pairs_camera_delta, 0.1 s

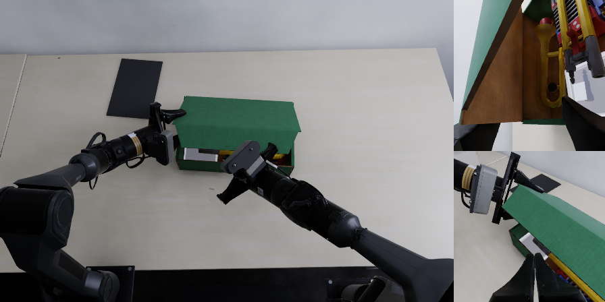R 4 22 748, -58 -32 75, 70 -67 25, 0. L -119 -68 865, 71 -37 59, -2 83 55, 64. Camera 911, -1 -39 -92

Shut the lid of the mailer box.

R: position x=+0 y=+0 z=+0 | L: position x=-1 y=+6 z=+6 rotation rx=-1.4 ry=-0.9 rz=-0.5 grip=+1
